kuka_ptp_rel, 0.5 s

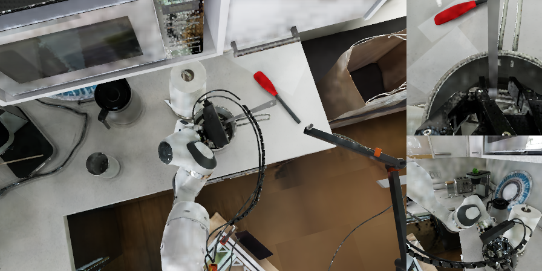R joints -25 12 -26 -122 -62 148 -60, 367 -550 89, -12 -69 -71, -89 39 -22, 36. Camera 230 -290 1294, 13 -14 -98, -73 -68 0

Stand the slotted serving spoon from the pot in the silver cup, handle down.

PTP_REL {A1 0.05, A2 0.06, A3 -0.05, A4 0.07, A5 0.03, A6 0.00, A7 -0.02}
